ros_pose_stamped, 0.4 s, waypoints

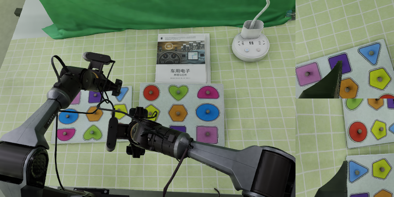R 217 140 106, 29 32 -90, 96 -5 29, 83. L 382 256 107, 39 -3 -92, -24 -97 -6, 98. Camera 1 -5 837, 41 13 -90, 6 -99 -12
right_pose: {position: {x: 0.2166, y: 0.1398, z: 0.1061}, orientation: {x: -0.690, y: -0.688, z: -0.223, w: 0.012}}
right_gripper: {position: 0.0832}
left_pose: {position: {x: 0.3819, y: 0.2564, z: 0.1072}, orientation: {x: -0.972, y: 0.123, z: -0.198, w: 0.007}}
left_gripper: {position: 0.0980}

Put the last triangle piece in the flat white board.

right_pose: {position: {x: 0.2224, y: 0.0413, z: 0.1473}, orientation: {x: -0.767, y: -0.598, z: -0.228, w: 0.035}}
right_gripper: {position: 0.0996}
left_pose: {position: {x: 0.3570, y: 0.2958, z: 0.1341}, orientation: {x: -0.973, y: 0.055, z: -0.224, w: 0.011}}
left_gripper: {position: 0.0995}
